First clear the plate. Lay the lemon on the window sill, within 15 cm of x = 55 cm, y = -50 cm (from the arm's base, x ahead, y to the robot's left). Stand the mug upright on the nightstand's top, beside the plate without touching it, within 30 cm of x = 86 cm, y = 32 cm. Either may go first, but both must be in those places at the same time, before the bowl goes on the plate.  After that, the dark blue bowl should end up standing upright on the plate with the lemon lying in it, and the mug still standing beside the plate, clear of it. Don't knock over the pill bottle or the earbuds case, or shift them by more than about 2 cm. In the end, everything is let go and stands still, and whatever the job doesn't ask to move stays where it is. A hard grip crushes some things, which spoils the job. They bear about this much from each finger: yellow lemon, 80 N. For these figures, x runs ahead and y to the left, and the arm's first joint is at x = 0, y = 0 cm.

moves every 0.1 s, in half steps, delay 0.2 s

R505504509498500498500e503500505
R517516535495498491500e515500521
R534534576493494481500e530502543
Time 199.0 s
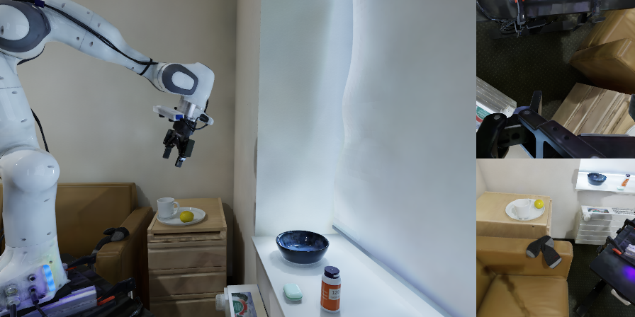C507 R442536485465594497436478573088e369447423

R550554630489490466500e545506574
R556572685487486455500e556512606
R547586738490480448500e561522635
R521600785497476445500e560534659
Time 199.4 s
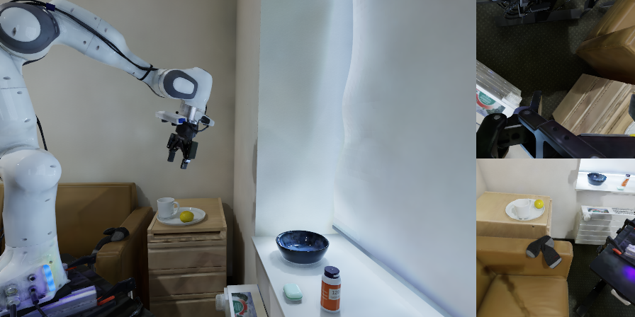C507 R446541496474597495432485572088e371448428

R513576713500482462500e547530623
R483582734506478462500e535542633
R448588763516474462500e520554643
R459564704515480470500e511544611
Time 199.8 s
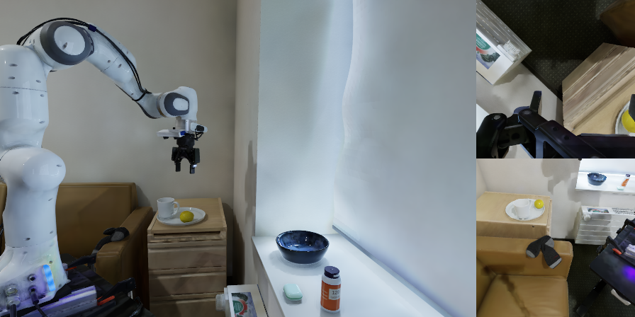C507 R446555532499600493422504563088e378451446

R407580730521476473500e499558623
R364592744526470476500e487568630
R393568687521478481500e488556599
R350580691524476488500e477566604
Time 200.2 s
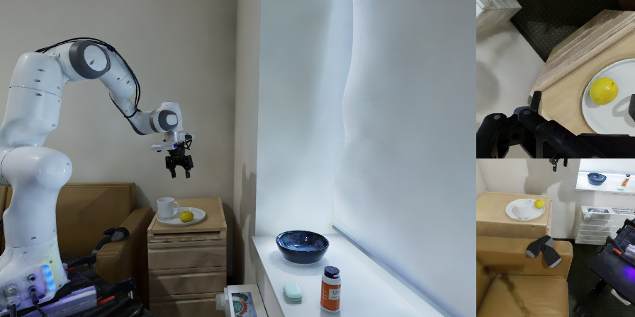C507 R434567565514599503416510553088e379457462

R331580682528474492500e470570599
R312580675531472495500e465572594
R319574645527476498500e465568581
R368554602520484501500e474554561
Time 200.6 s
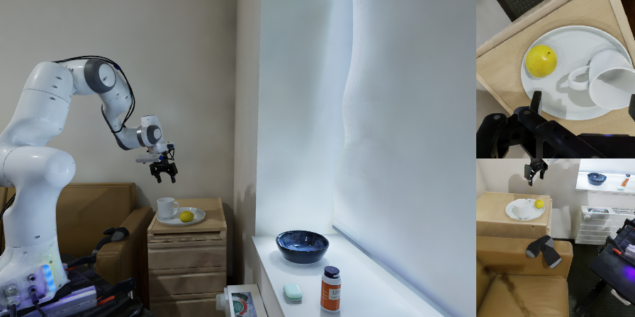C507 R409579593518596519409509541088e375465476

R435528563512492500500e488534537
R488504537507498497500
R510492524
R513488518
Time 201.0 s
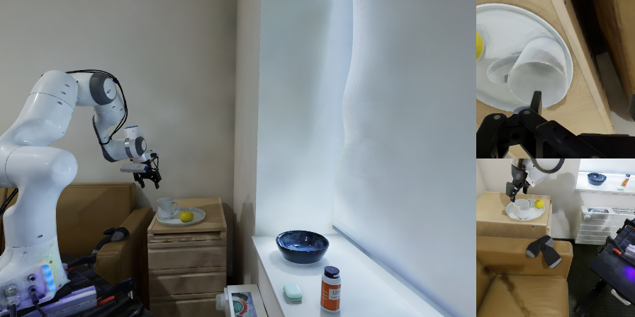C507 R387589606515595529406505533088e370472485

R512492514
R510496512
R509498508
R505500505
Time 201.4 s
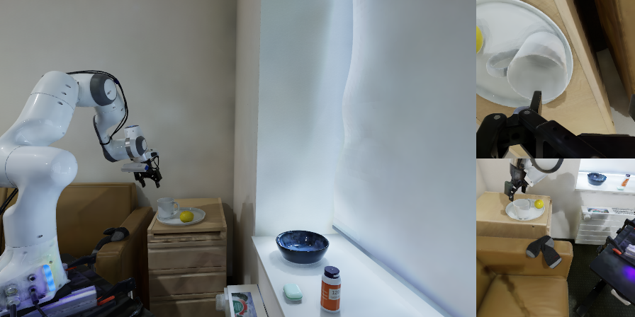C507 R387588608516594530406505533088e370473486

R502502502
hold
hold
hold
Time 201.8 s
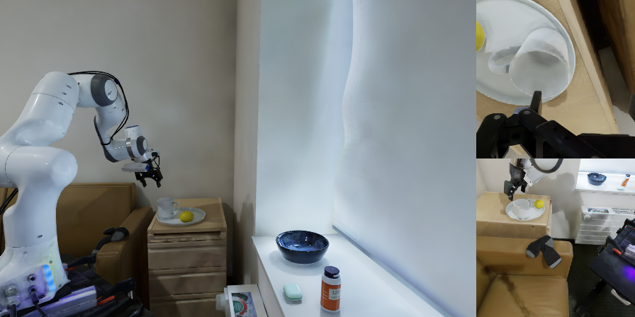C507 R388588609516594530406506533088e371473486

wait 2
R509518506500500500460
R518538511500500500460
R528560517500502500460
R531574523502502502467
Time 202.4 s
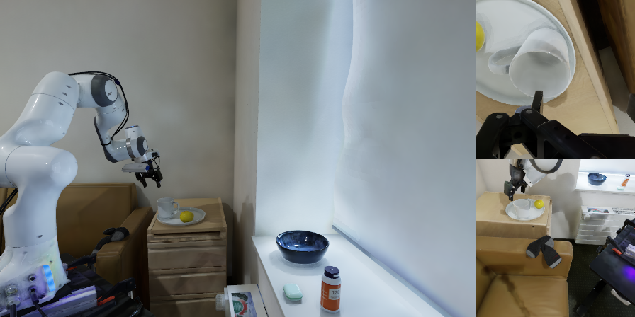C507 R389589609517594530406506534080e371474487

R529582531504502503476
R527584535504502501487
R520580538
R516578539
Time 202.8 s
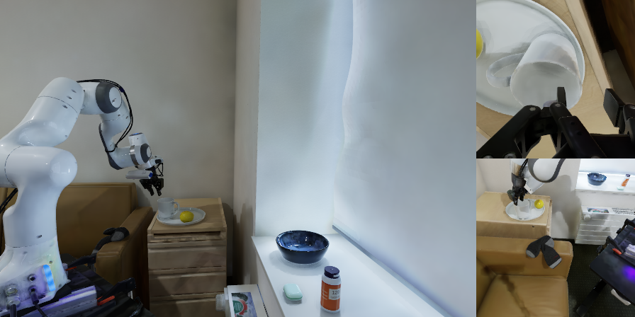C507 R393599610517594529406506535043e373480491

R510566536
R511554534
R508534526
R505516521
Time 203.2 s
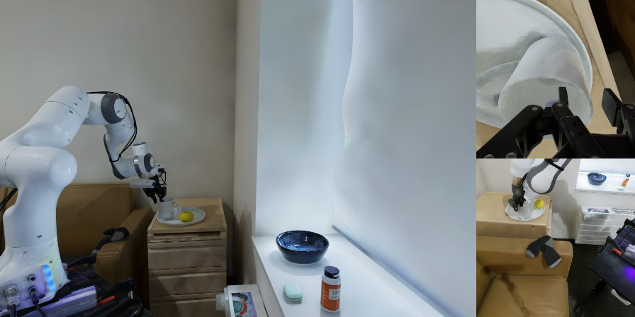C507 R395611613517594529407506535042e374489497

R504504515
R502498511
R503496509502500500460
R501498506502500500460
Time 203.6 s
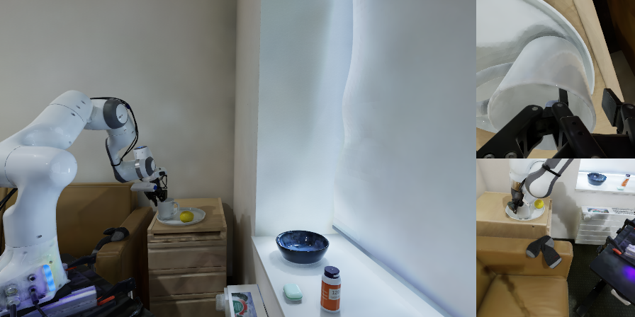C507 R396614616517594529407506535042e374493499

R501500504502500502460
R502502502502500502471
R502502500502500502481
R500502500500498502491
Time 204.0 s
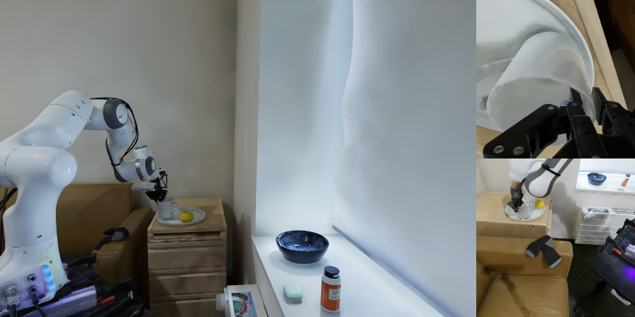C507 R396613616517594530407506535014e374493499

R498502500500498502491
R498502500500498502491
R498502500
R496502499
R496502499
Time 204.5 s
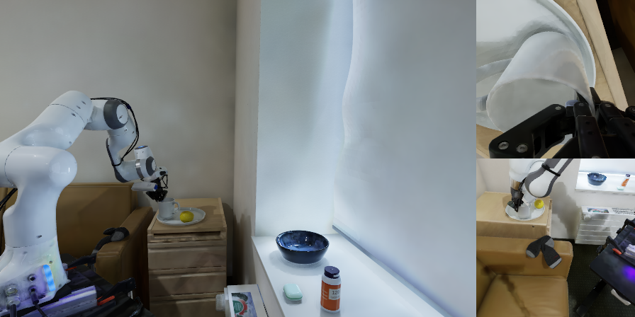C507 R396613617517594530407505536008e374493499

R496502497
R498480498
R500460498
R526432502500502500491
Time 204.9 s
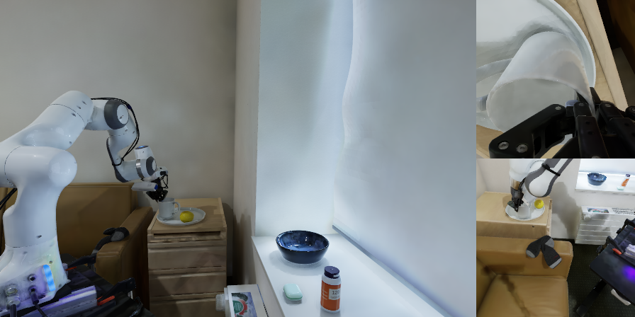C507 R397613617517594530406505535008e375493499

R552402504500504500491
R584386505498508500491
R605382503496512499491
R603394500496512499491
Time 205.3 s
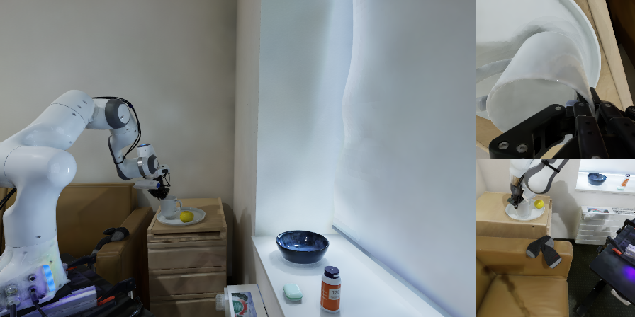C507 R401609618516594531407504536008e377492498

R589410500496510499491
R567428501498508500491
R542442501498506502491
R530450501
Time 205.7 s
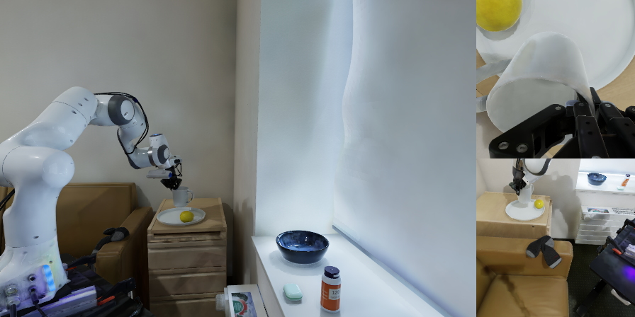C507 R418597619519593530409505541008e382489495

R522452501
R522454501496504499491
R520458501
R516460501
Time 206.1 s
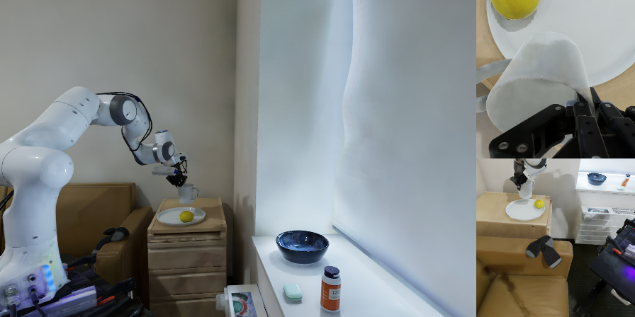C507 R424593620519593530410505543008e385489494

R514464500
R514466500
R514466500
R514466502
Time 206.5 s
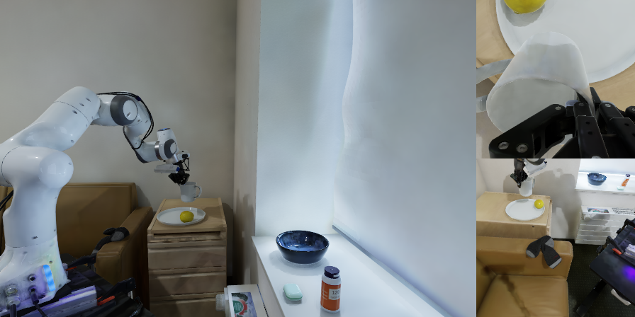C507 R427591620520594529410505544008e386489494

R508470501
R502472502
R498476502
R496478501
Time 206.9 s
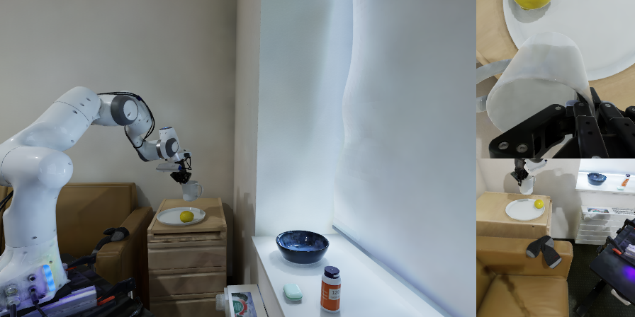C507 R429589620520594529410505544008e386489494

R496478501
R496478501
R498480502
R498484500
R496490497
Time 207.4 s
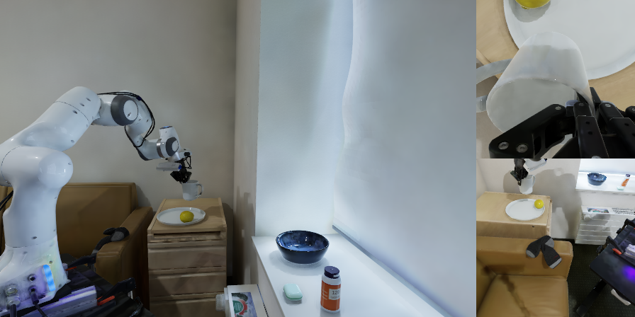C507 R429588620520594529410505544008e386489494

R497494495
R497496495
R497496495
R499496496
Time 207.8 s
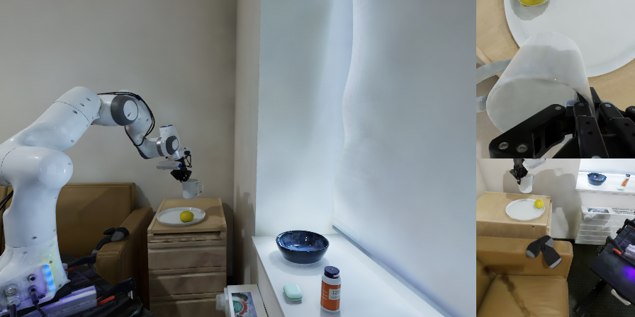C507 R429587621519594529410505544008e386489494

R501498494
R501500494
R503502494
R503502494
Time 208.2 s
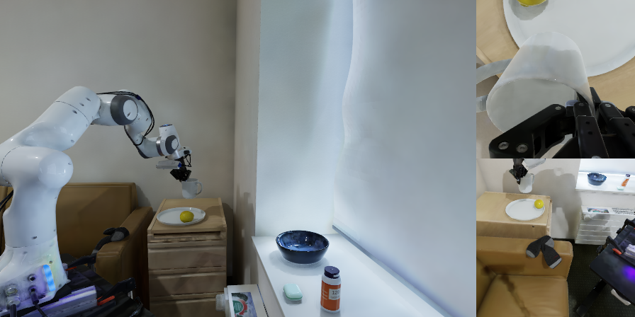C507 R429586621519594529410505544008e386489494

R501502494
R501500496
hold
hold
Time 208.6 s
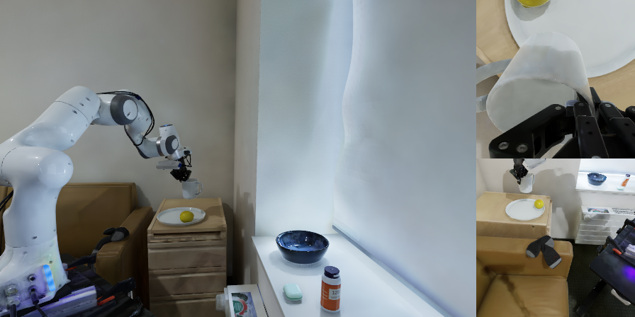C507 R429586620520594528410506544008e386488494

hold
hold
hold
hold
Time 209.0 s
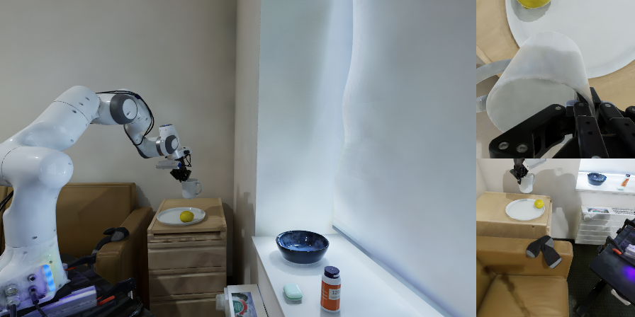C507 R429586620520594528410506544008e386488493

R519510493502502500491
R537520484502504500491
R557528475
R568534470502506502491
R574536469
R573538471502504500491
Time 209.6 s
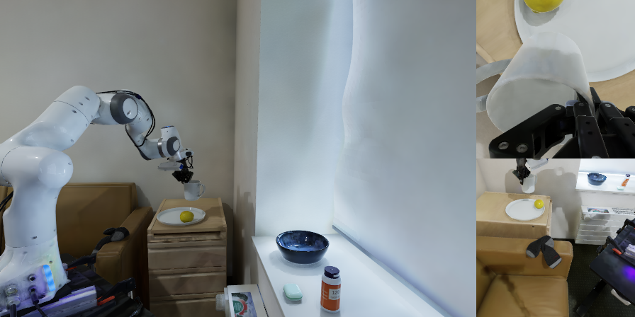C507 R434588617521594527411506546008e387488493

R573540475504504501491
R570544479
R570546481504502501491
R570546481504502501491
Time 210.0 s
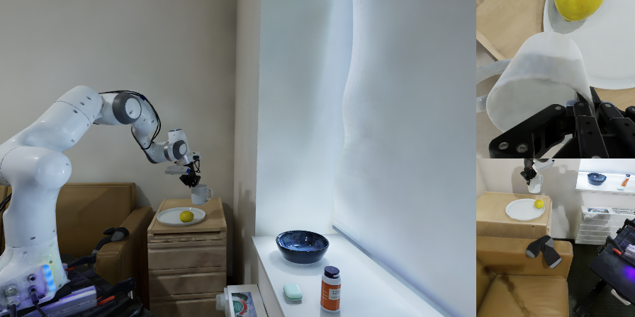C507 R445592610522594526413506550008e391488492

R570548483504502501491
R569550485504502501491
R565558488504502501491
R556562493
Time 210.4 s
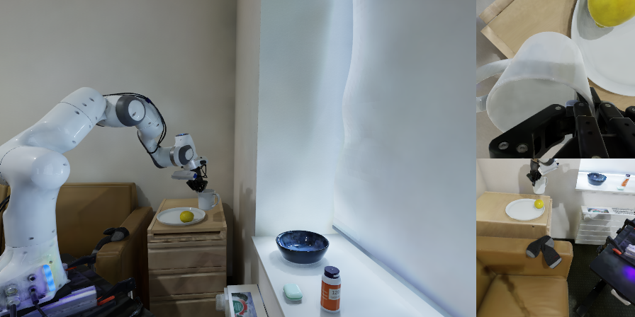C507 R455598605522594525415506552008e395490491

R542554501
R531552509504500501491
R522548516
R517544521
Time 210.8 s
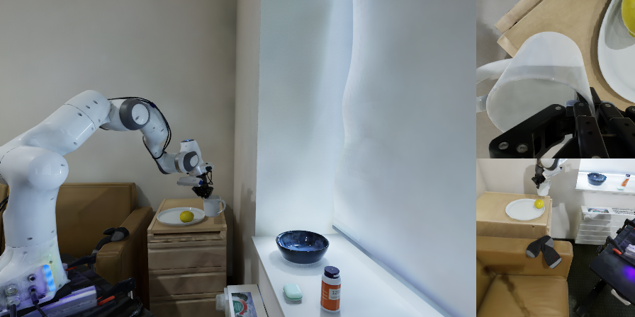C507 R462605600523594524416506554008e399493491

R517540523
R517534523
R517532523
R517530523
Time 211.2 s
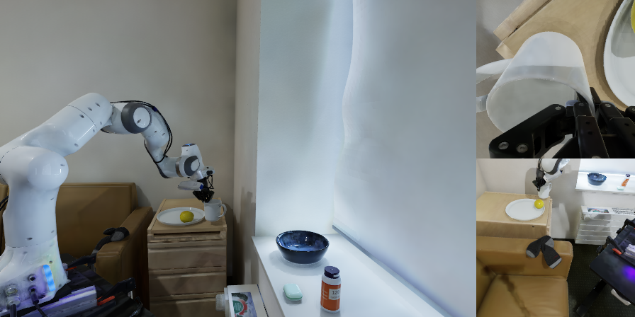C507 R463610600522595524416506554008e400496492

R515530523
R515532523
R515530523
R515524523
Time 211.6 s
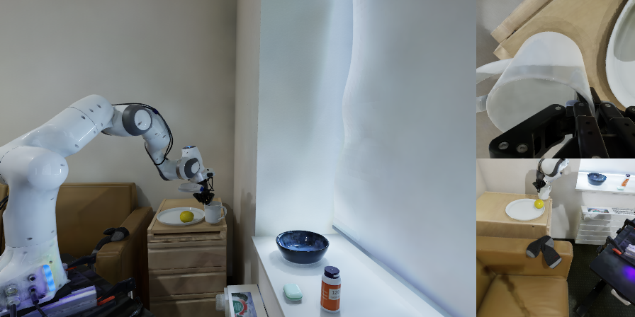C507 R463612600522595524416506554008e400498493

R515518523
R513514520
R513512520
R511512518504498501533
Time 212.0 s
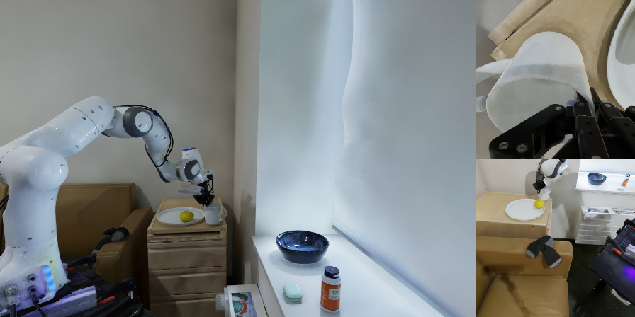C507 R463614600522594524416506554008e401500493

R508508515504498501533
R502506511502498500533
R495508503502500502523
R492510499500500502514
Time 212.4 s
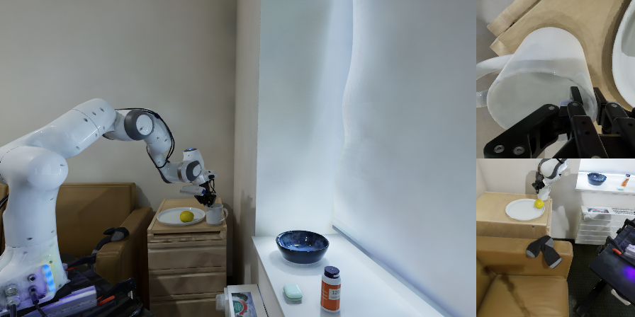C507 R465614602523594526416506554023e401502494

R492508497500500502505
R495504495
R497500495
R499498496
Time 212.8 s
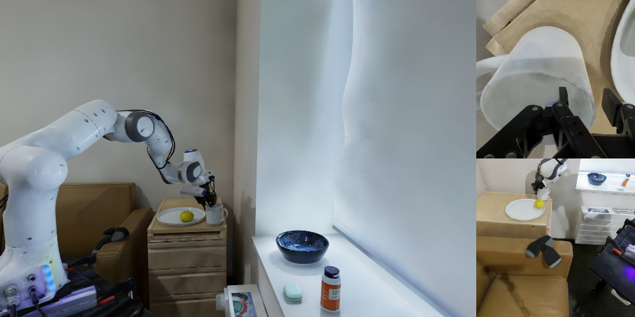C507 R465616603523594526416505554042e402503494

R499498496
R499498496
R499498496
R499498496
R499498496
R499498496
R499498496
R499498496
R497498495
R498498498
R498496498
R498496498
R498496498
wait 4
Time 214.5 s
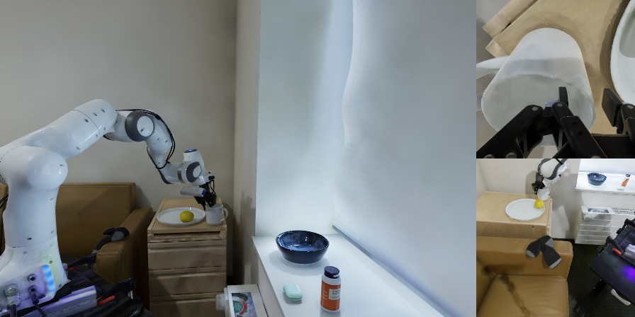C507 R465616603522594526416505554042e402503494

hold
R500488500
R500476500
R500460500
R498450498
R495436495
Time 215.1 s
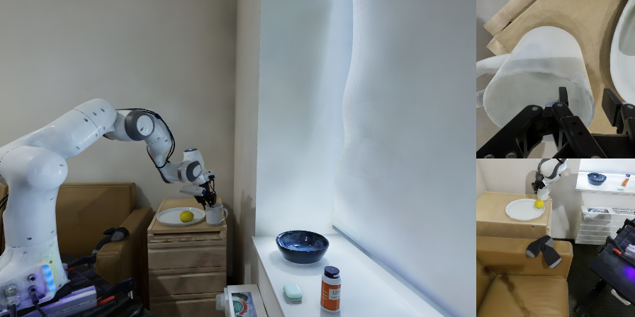C507 R465614603523594527416505554042e402501493

R491428491
R469436479494496501500
R448446467494490499500
R430470456492484497540
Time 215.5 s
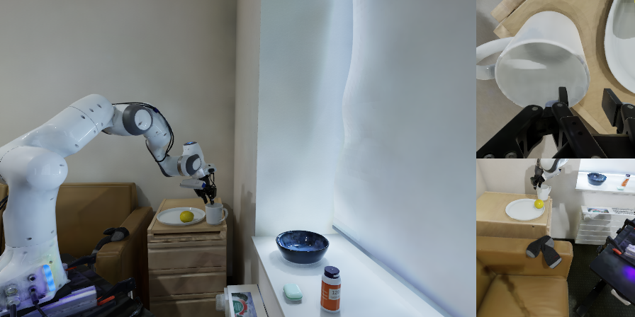C507 R465605604523593528416505554042e400496491

R423486451493478495540
R421500451495474493540
R423506451495472491534
R427510452496470489525
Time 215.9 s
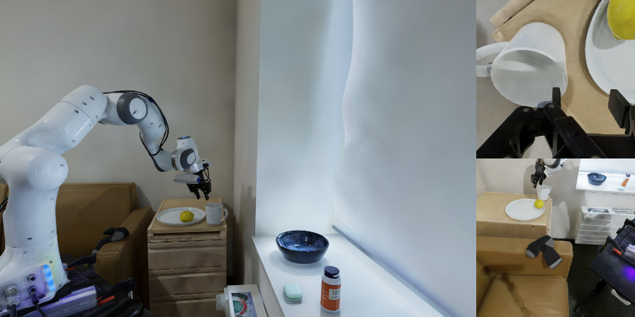C507 R455600600521594528412506547059e397487488

R428510454496472489515
R449504465497480491505
R456502471497482491500
R463500476497484491500
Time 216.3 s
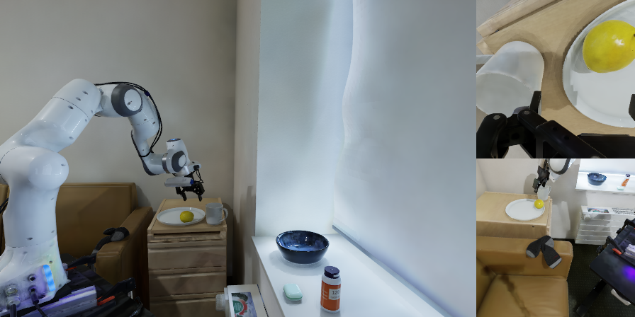C507 R444602594520593529406510534088e394481485

R467500479497484491500
R476498484499488494500
R482498487499490494500
R487498490499492494500
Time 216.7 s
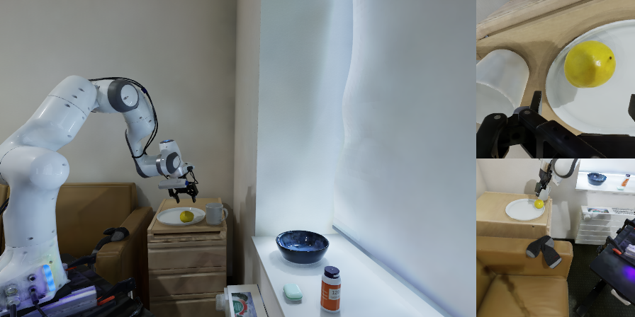C507 R437603590520593530404512526088e392478484

R489498490501494494500
R491498492501494494500
R493498495501494494500
R493498495499494494500
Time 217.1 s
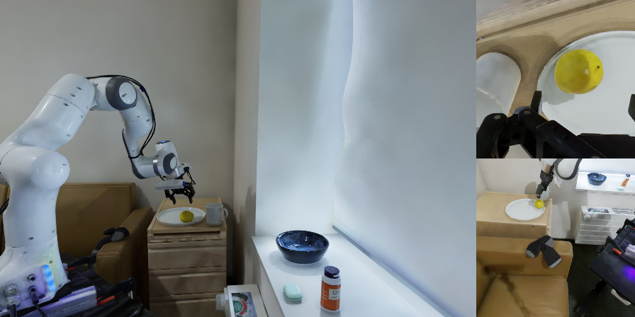C507 R433604588519593530403513522088e391476483

R497496495499496494500
R502494498499498494500
R508494501501498494500
R512494504501500494500
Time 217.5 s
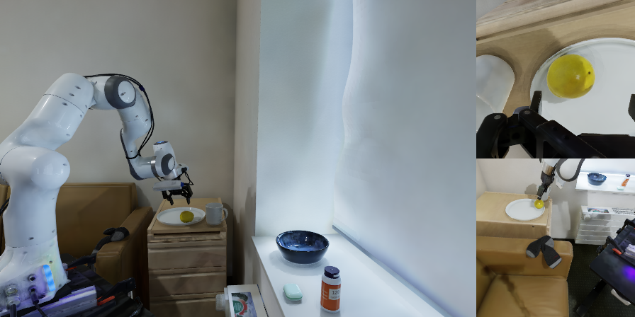C507 R430605587518594530403513519088e390475482

R514494504501500494500
R513494506501500494500
R509496506
R505496507
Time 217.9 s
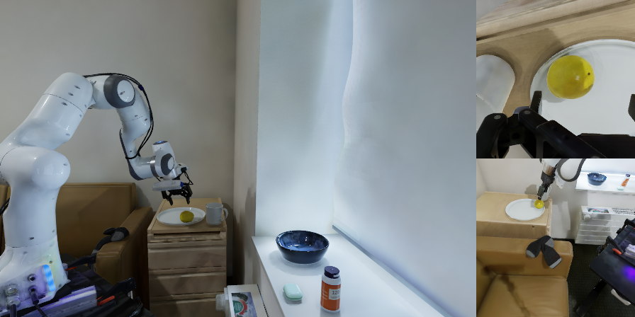C507 R431604586519593530403514519088e389475482

R503498505
R501500504
R501500504
R501500504
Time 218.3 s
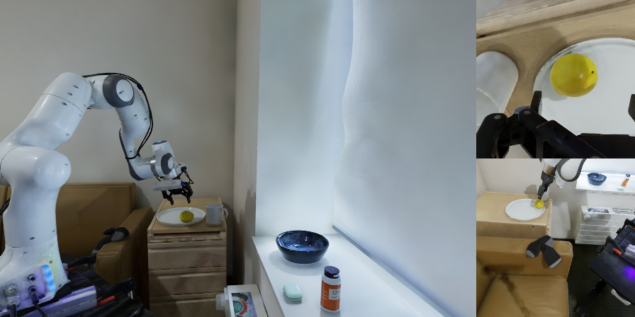C507 R431604587521593531403516518088e388475483

R501500504
R501502504
hold
hold
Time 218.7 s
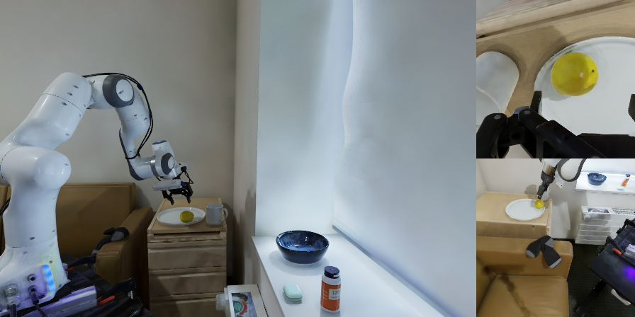C507 R432603587521593531403515519088e388475483

hold
hold
hold
hold
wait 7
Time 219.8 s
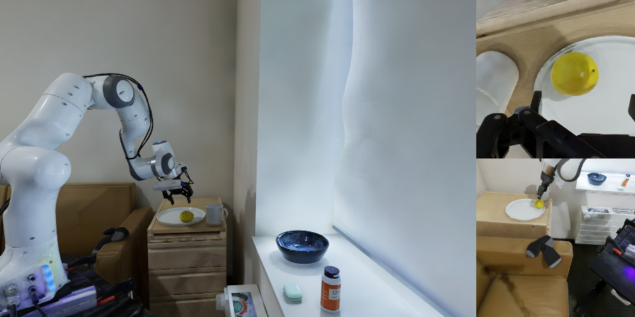C507 R432604587521593531403515519088e388475483

hold
R505516505500502500500
R511534510500506500500
R518552515500510500500
R521566522500514500500
R522570526500512498500
R524572530502510498500
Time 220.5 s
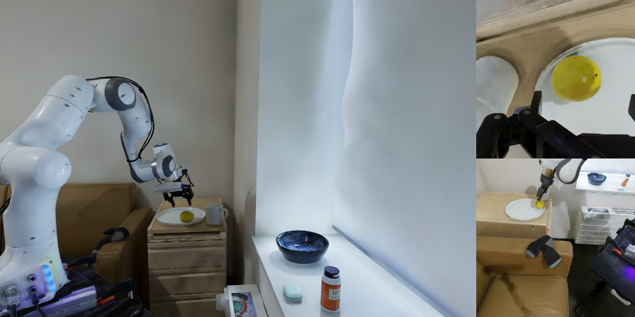C507 R433608588521593529404515522088e389478485

R521568532502506498500
R523566532
R522556530
R520546527
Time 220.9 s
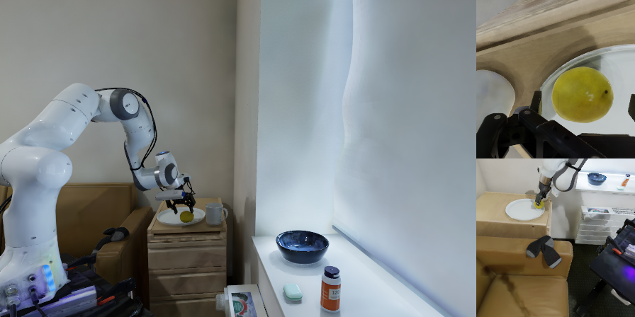C507 R435619590523594527405516526088e390486491

R515528521
R510514516
R508504511
R507498507
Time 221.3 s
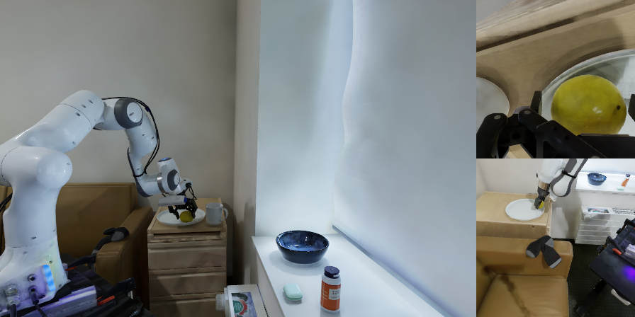C507 R437625593523593527405516526088e391493494

R505498505
R506498503
R504500503504502501460
R502500502502502500460
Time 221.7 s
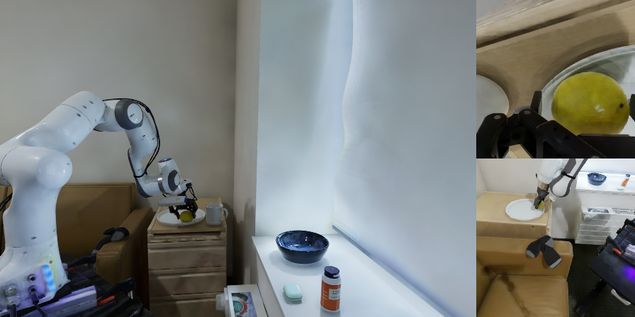C507 R437626594524593528405516526088e391494495

R500502500502502502460
R498502500500502502460
R498502500500500502460
R498502498500500500460
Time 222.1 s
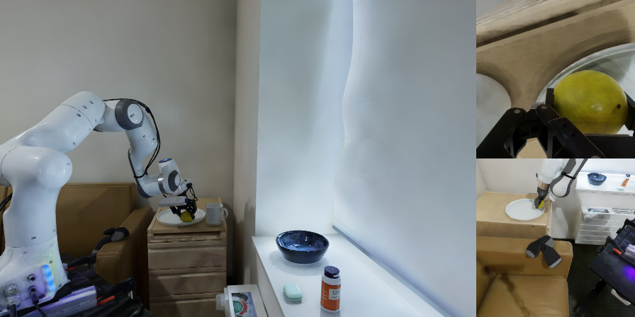C507 R438625594524593529405516527063e391494495

R498502498500500500460
R498502498500500500460
hold
hold
